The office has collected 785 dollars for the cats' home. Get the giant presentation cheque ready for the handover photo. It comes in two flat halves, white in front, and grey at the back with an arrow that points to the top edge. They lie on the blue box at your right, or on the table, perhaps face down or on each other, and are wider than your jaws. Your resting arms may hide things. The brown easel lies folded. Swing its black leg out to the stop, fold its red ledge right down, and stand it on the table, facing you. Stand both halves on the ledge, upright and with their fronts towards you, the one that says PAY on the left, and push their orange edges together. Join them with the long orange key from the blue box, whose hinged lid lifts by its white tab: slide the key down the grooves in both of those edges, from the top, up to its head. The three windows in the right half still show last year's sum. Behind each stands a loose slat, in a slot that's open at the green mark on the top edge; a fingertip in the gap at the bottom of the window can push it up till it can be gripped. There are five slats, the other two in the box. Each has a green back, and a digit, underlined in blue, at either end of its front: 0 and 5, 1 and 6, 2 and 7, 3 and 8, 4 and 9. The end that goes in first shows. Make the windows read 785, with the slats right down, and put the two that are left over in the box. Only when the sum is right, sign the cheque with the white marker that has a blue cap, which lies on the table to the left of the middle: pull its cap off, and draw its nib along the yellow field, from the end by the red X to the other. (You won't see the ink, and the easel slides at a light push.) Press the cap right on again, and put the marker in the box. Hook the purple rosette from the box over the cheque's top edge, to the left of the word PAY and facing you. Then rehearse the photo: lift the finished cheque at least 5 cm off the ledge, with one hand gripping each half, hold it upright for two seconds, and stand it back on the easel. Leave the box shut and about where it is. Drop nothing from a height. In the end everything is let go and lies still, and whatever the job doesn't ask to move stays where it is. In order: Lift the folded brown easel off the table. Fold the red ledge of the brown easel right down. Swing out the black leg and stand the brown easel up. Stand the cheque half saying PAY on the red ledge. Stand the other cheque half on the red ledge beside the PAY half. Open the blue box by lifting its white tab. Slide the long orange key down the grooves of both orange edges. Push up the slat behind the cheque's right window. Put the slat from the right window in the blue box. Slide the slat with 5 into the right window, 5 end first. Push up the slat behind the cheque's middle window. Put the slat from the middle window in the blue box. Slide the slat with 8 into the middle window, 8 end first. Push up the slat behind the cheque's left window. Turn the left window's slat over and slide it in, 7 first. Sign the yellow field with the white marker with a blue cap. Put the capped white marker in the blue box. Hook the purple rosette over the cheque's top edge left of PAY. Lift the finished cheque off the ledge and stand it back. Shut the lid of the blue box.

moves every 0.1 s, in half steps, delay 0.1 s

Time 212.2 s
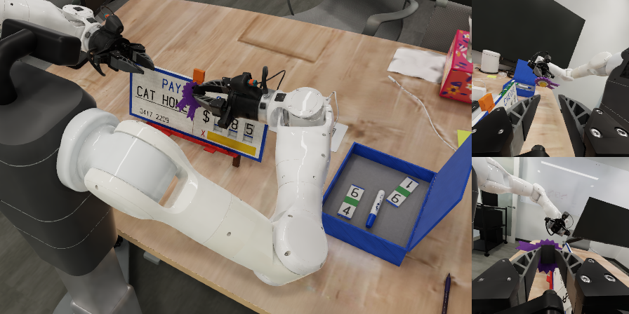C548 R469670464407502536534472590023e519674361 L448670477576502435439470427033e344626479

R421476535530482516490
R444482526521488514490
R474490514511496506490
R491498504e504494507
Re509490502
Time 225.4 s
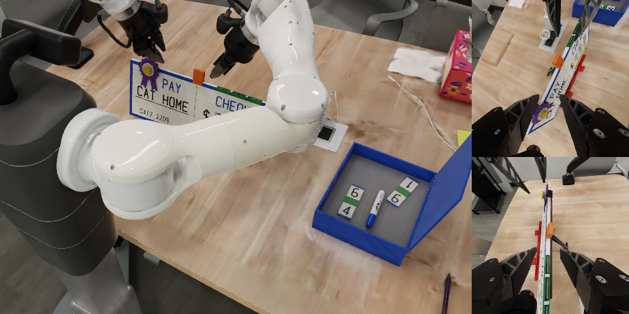C548 R489684491445582517544511589042e525635402 L455677501540591507491511401037e360593472

L524526519467540487500
L523532514468538486500
L519534514473534487500
L516528509480524490500
L512522508484516493500
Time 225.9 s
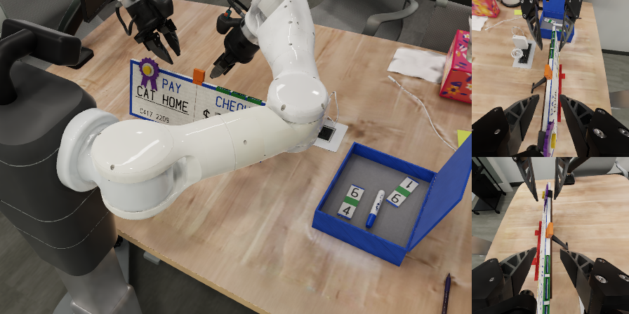C548 R489684491445582517544511589042e525635402 L460682504548583470459491409037e368601479

L507512503491508496500
L500508502
hold
hold
hold
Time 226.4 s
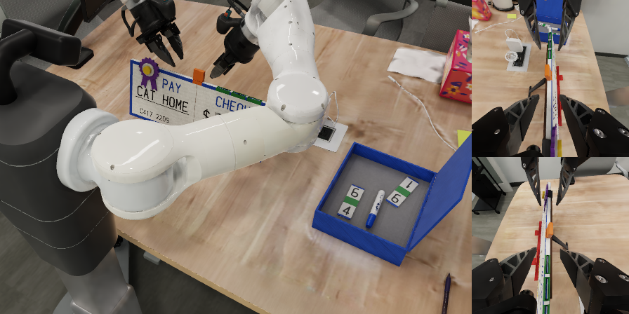C548 R489684491445582517544511589042e524635403 L461684504548581465455488411037e373606481

hold
R498516498491500506500 L505516497491500506500
R498532498482500510500 L511530494482500510500
R496528501485500507500 L511530494486500509500
R494524501489500506494 L507528492489500506500
R494524499489500506494e486490521 L505526493489500506500
R494528499489500504500e486488521 L505526493491500506500
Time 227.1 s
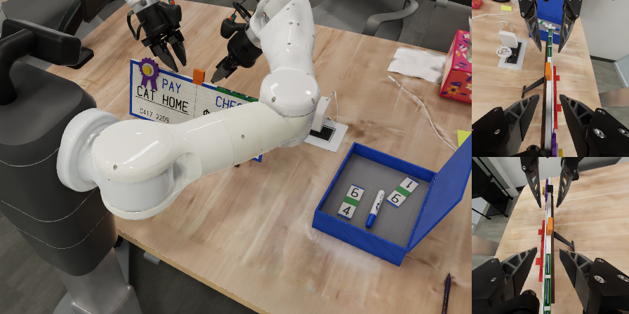C548 R488690490439579507543526587037e522636408 L463690503543579456457475413037e379610483

R500520500492500500500 L505520495493500504500
R498512498496500501494 L501518494496500503493
R495514497498498500494 L499518494498500502493
R495516497 L499516494498502500495
R495518497e500490500 L499516494
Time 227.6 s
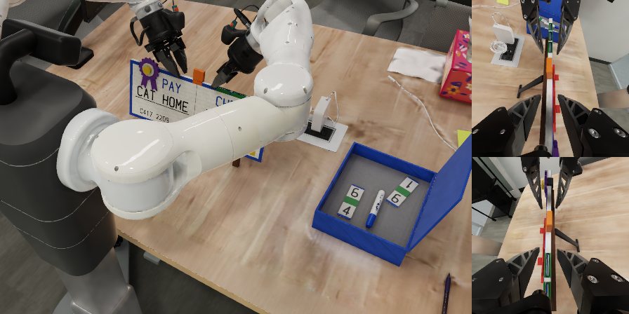C548 R488694490439579504543529586031e520635410 L463694502542578453457472414030e381613483

R496514499e500486500 L497514496
R500506498500500498469 L498508498500500502470
R496500501500500500469 L498504498500500502470
R498500500500500500484 L500502498500500502484
R498500500500500500489 L500502500500500500489
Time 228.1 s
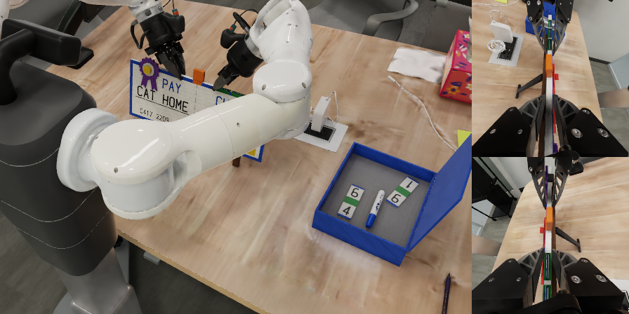C548 R488695490438579504543529586012e520634410 L463695502542578453457472414012e382614484

R498500500500500500489 L498502500500500500489
R500500500500500500489 L498502500500500500489
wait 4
R498492500 L500494498
R496484501504500497490 L502486498502500500490
R493464495509500496490 L498464492507500496490
R489446488513500495490 L495444487513500493490
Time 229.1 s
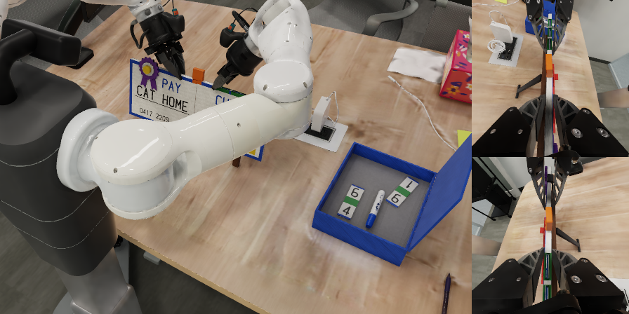C548 R487693489440580506544526586012e522632407 L463693501542579455457474414012e378611482

R486428481517498492490 L491428477516500490490
R484422475521498492490e528454439 L488422472518500490490
R482420471523498491490e527456435 L486418470520500490490
R483422469520498490490 L487418468520500488490
R488452482513498495490 L492446481512500491490e450484484
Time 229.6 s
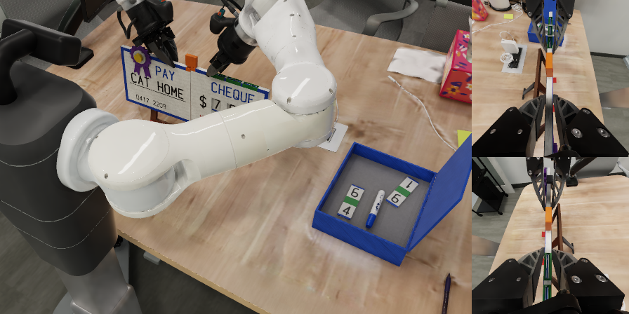C548 R484676483446582519545509589012e528625395 L460677494548582468456491411012e366600478

R495480495506498499490 L499474494e479500496
L502492498
L502496498
L502496498
L502496500
L502496500
L502496500
L502496498
L502496498
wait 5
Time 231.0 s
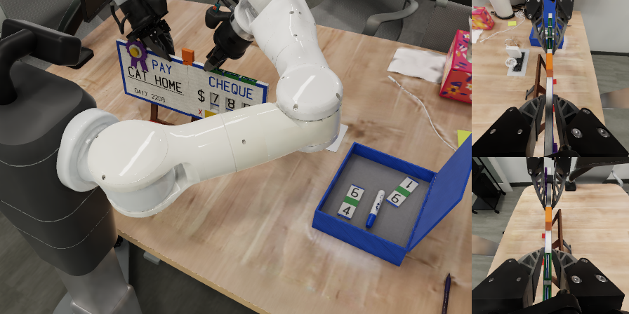C548 R484673482447582520544506589012e529623392 L459674494550582470456494410012e361599476

hold
hold
hold
hold
hold
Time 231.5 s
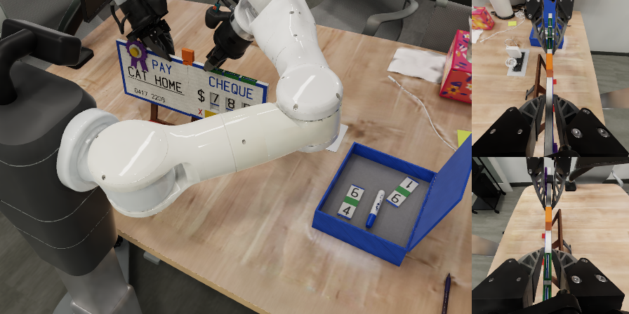C548 R484673482447582520544506589012e529623392 L459674494550582470456494410012e361599476

hold
hold
hold
hold
hold
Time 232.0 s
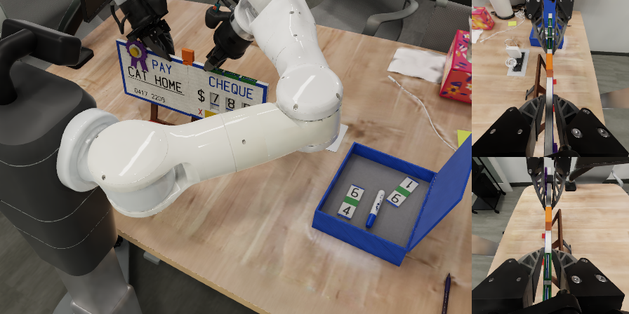C548 R484673482447582520544506589012e529623392 L459674494550582470456494410012e361599476

hold
hold
hold
hold
hold
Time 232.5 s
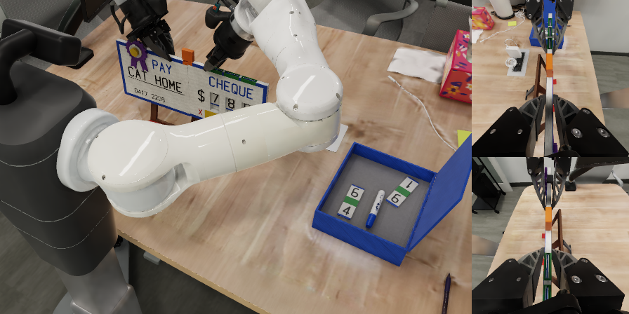C548 R484673482447582520544506589012e529623392 L459674494550582470456494410012e361599476

hold
hold
hold
hold
hold
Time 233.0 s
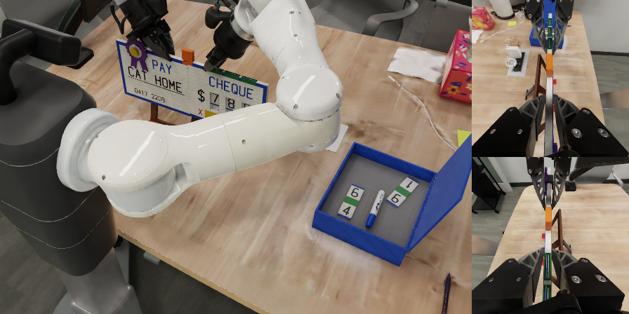C548 R484673482447582520544506589012e529623392 L459674494550582470456494410012e361599476

hold
hold
hold
R501518506495500503490 L506516507495502503490
R505534513489500504490 L509532514489502504490
R511556522483502508490 L515556521483500508490
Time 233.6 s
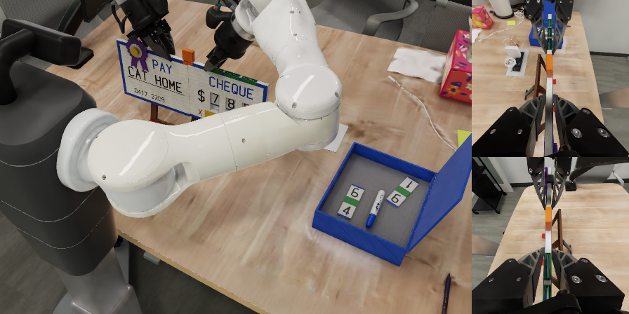C548 R484676483445582518544510589012e528624395 L460676495548581467455490411012e364601478

R511562524482500510490 L513564524482500510490
R509560523481500508490 L513562522484500510490
R505534513491502504490 L509540512493500506490
R502528508493502504490 L506536507495500505490
R504528507493500506490 L506534507493502506490
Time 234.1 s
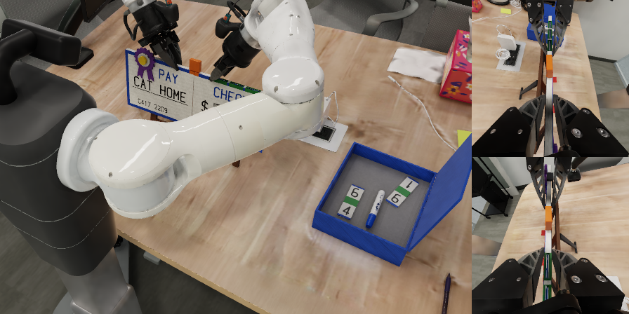C548 R487687488441580509544522587012e523628405 L462686500545579458457478413012e374608482

R502530508491500504490e483500528 L504536507493502506490
R502526508493500504490e485496524 L504532507495500505490
R502518508 L503526505
R501512504496500501490 L503520504496500503490
R498512500 L500518500
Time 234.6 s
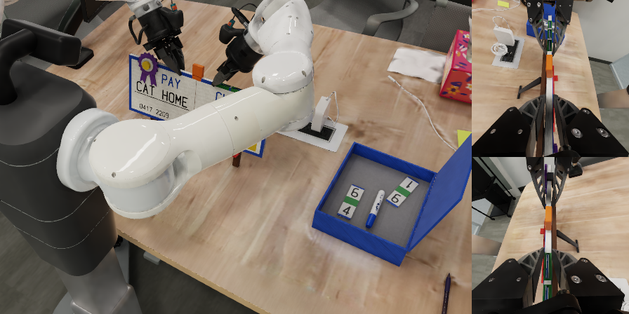C548 R488692490440580505543527586012e520629409 L463692502543578454457472414012e379613483

R498514500 L500520498
R498516498 L500522498
R498516500498500502490 L500522500
R498510500e495492505 L500516500
R496504501e496488503 L500510500
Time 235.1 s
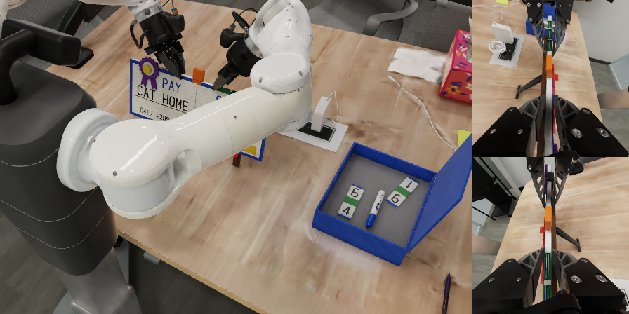C548 R488695490438579504542529586012e520630410 L463695502542578453457472414012e380614484

L500506500
L500506500
L500508500
L500508500
L500506500
L500506500
L500506500
R496502499500500500525 L500506500500500502525
R496502499500500500525 L500506500500500502525
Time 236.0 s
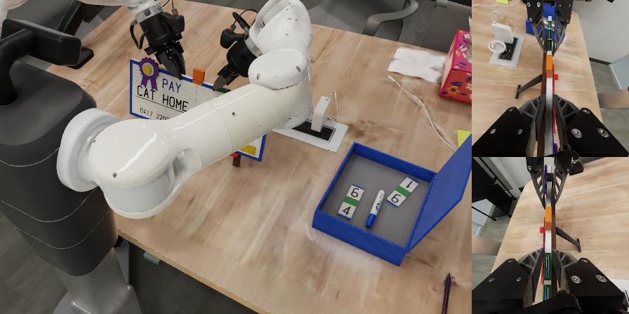C548 R487695490439579504542528586017e519629411 L464694501543577453457472414016e381615484

R500502498500500500519 L498508500500502502519
R504500501 L495510503
R504500499 L495510503
R504500499 L495510503
R504502499 L495508503
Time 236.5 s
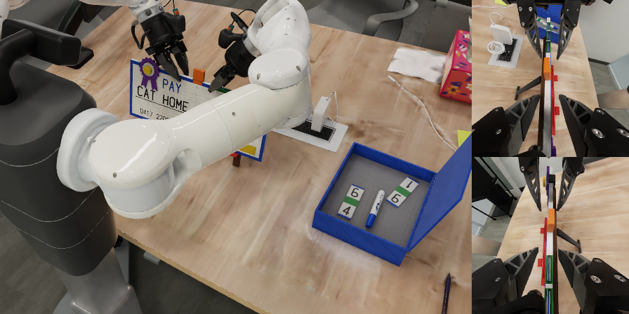C548 R486695490439579504542528586035e519629411 L464694501542577453456472415035e381615484

R506502499 L495508503
R506502499 L495508503
R506502499 L495508503
R506502499 L495510503
R506502499 L495508503
R504502499 L496506503
L496504503
L496504503
L496504503
L496504501
L496504501
L496506501
L496504503
L496504503
L496504503
L496504503
L496504503
L498504502
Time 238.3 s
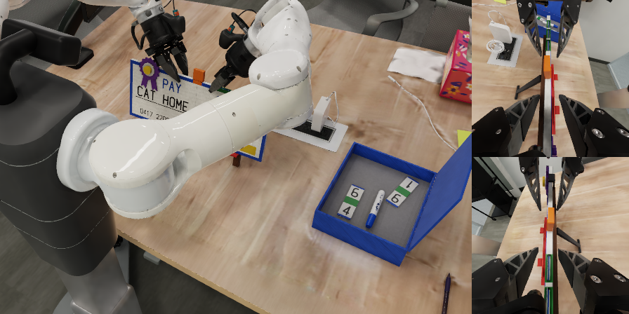C548 R487696490439579504542528586035e519628411 L464695501542578453456471415035e381614484

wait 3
R504472507 L501476504
R507444515 L504448507
R544426495489518488496 L483418508508486498500
R577424470479534478500 L462402504514476499500
R601436446478542472491 L423424494518462496500
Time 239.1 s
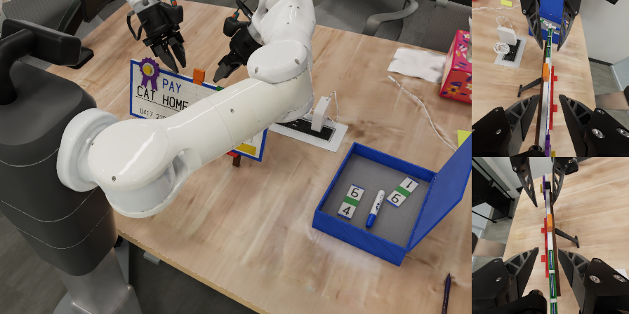C548 R495684487445583504555533577032e520621407 L460683502544580460465474410035e370609480

R605450437479544470493 L403456486523452491500
R606458431481546469491 L388474470520448490500e288524432
R605456433484548471494e508434431 L393470469519448486500e297568418
R605454433486550470491e502436432 L404472469516454480500
R610454430487552468493 L415476473516458480500
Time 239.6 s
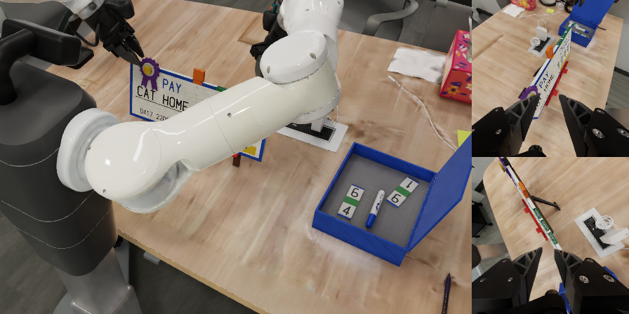C548 R525673469474596506591523533017e521603391 L432678497558582504511497401035e329614464

R606454431492552471491 L441478480511468483500
R612452428493554469494 L464480483507478484500
R615450427495554464500 L482488493504490491500
R614454427497554466500 L497492496501498494500
R612464430499554467500 L500494500
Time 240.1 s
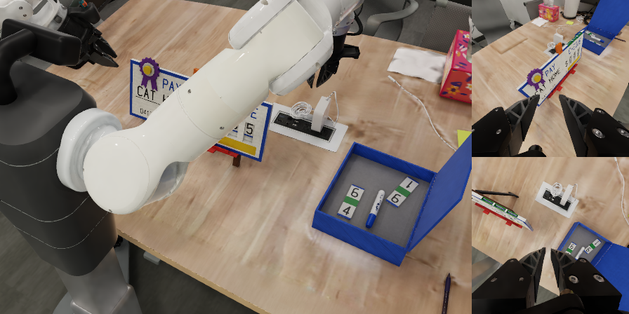C548 R549664453500600509599501489009e512584383 L425676494562577515523500403035e313632453

R610472432502554469500e454458495 L502496500
R609482434506554470492
R612488438508552470492
R608496441513552473500
R611498442515552472500e480492523
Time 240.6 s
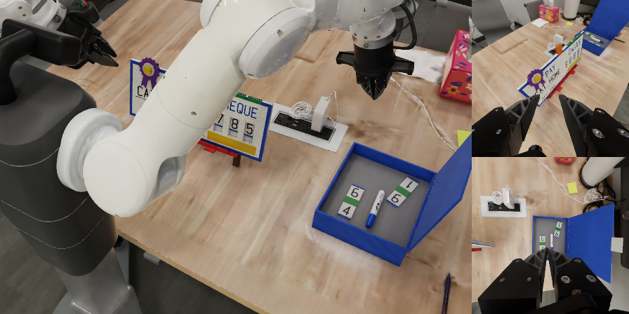C548 R578661438530595509579481442000e505577382 L425676494562577515524500403035e313633452

R610498440519550472500e488496523
R614496437518548470500
R609500436523548473500
R610502440525548472500
R610502438529546473500e551534451
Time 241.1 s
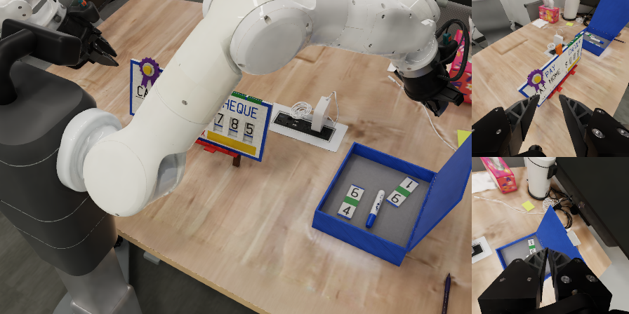C548 R607660423557582508539481410000e508580382 L425676494562577515523500403035e313633452

R608502441531542473500e560544434
R596518451534536479500
R587528457531530481500
R559552467516516490500e548560463
R532568479504504497500e543560462
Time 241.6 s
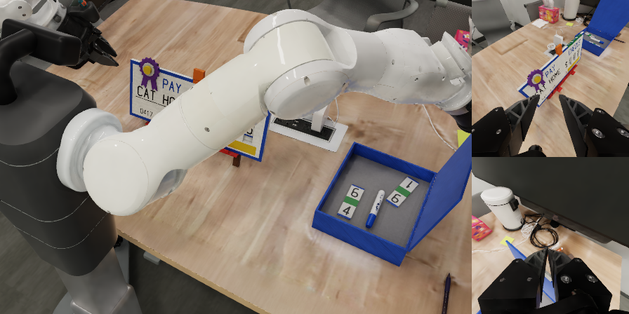C548 R631665411574567506510498400000e518589372 L425676494562577515523500403035e313633452

R475542517505500503500
R431508541501500506500
R407486564501498506500e485480468
R403488565502498508500e492492463
R400502568504496511500
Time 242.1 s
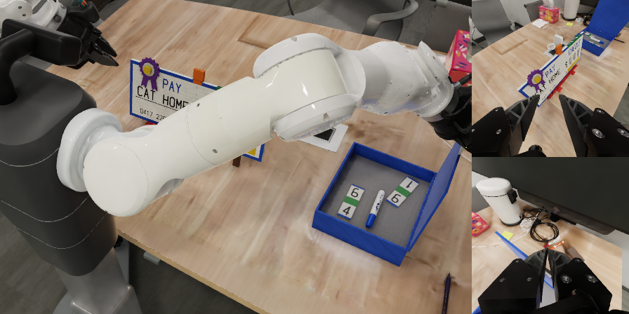C548 R613670420570571505508499400000e521592366 L425676494562577515523500403035e313633452

R401510566502496510500
R402522559500498508500e508514488
R403530555500498508500e517528484
R402548551502498512500
R405556544500498512500
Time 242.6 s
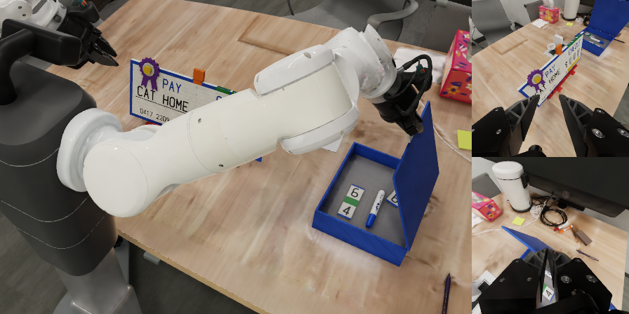C548 R591676432565576505508500400000e522594364 L425676494562577515523500403035e313633452

R412564541498496511500e522536516
R419568543498496511500e528548519
R425584542501498514500
R431588539499498513500
R441594531496498511500e523554542
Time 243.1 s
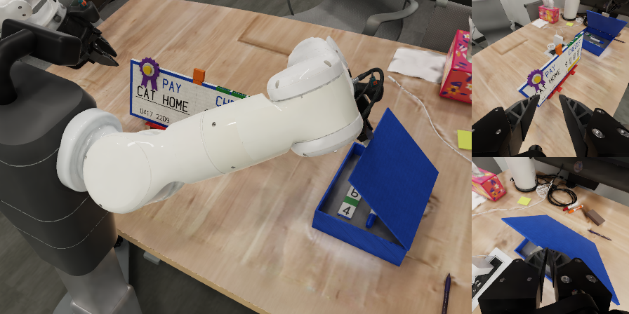C548 R572694441557582506508501400000e526602371 L425676494562577515523500403035e313633452

R447600529496498511500e524568538
R459604519499500513500
R466598515498500511500
R476584511497500507500e513560524
R484574510499498506500e513566514
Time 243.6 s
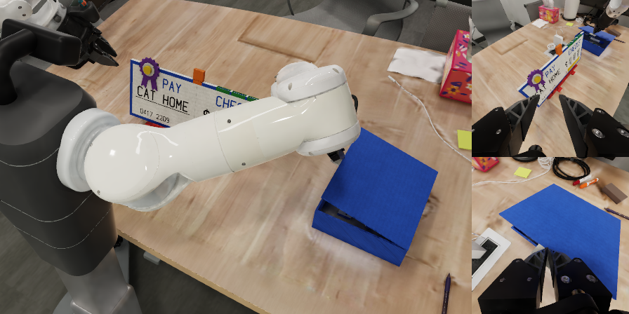C548 R563717447550586504510499400000e530614380 L425676494562577515523500403035e313633452

R488558502501500506500
R496538499
R499520504500500502500
R499516506e505532495
R499510506e506534489
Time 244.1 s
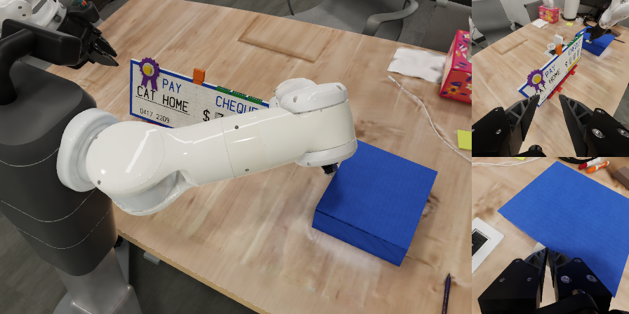C548 R562726448547588505510500400000e531622382 L425676494562577515523500403035e313633452

R498512500
R500506500
hold
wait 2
R500462500500500500514
R501424496500500500509
